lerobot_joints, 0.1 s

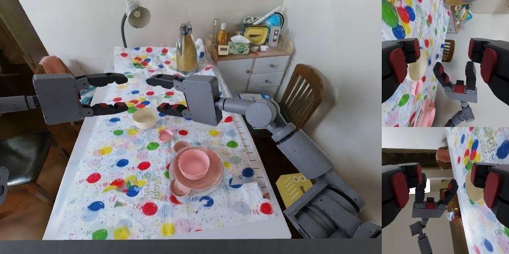R joints 146 -106 57 57 48 -39 -117, 773 142 159, 53 82 -24, -13 -21 -97, 106. L joints -133 -67 88 -60 -86 75 -24, 793 291 152, 54 -81 -25, 14 -20 97, 106. Torso joints 392. Base. Head 0 45. Camera 134 0 604, 70 0 -71, 0 -100 0
{"right_j1.pos": 146.1, "right_j2.pos": -106.5, "right_j3.pos": 56.8, "right_j4.pos": 57.0, "right_j5.pos": 47.8, "right_j6.pos": -38.9, "right_j7.pos": -117.2, "right_grip.pos": 100, "left_j1.pos": -133.4, "left_j2.pos": -66.8, "left_j3.pos": 88.3, "left_j4.pos": -60.0, "left_j5.pos": -85.9, "left_j6.pos": 75.1, "left_j7.pos": -23.9, "left_grip.pos": 100, "t1.pos": 391.7, "forward.pos": 0.0, "left.pos": 0.0, "turn_left.pos": 0.0, "pan.pos": 0.0, "tilt.pos": 45.0}

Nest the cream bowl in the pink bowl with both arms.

{"right_j1.pos": 145.3, "right_j2.pos": -106.5, "right_j3.pos": 56.8, "right_j4.pos": 57.4, "right_j5.pos": 47.8, "right_j6.pos": -38.5, "right_j7.pos": -117.5, "right_grip.pos": 100, "left_j1.pos": -132.8, "left_j2.pos": -66.8, "left_j3.pos": 88.2, "left_j4.pos": -61.2, "left_j5.pos": -86.0, "left_j6.pos": 74.9, "left_j7.pos": -23.8, "left_grip.pos": 100, "t1.pos": 391.7, "forward.pos": 0.0, "left.pos": 0.0, "turn_left.pos": 0.0, "pan.pos": 0.0, "tilt.pos": 44.9}
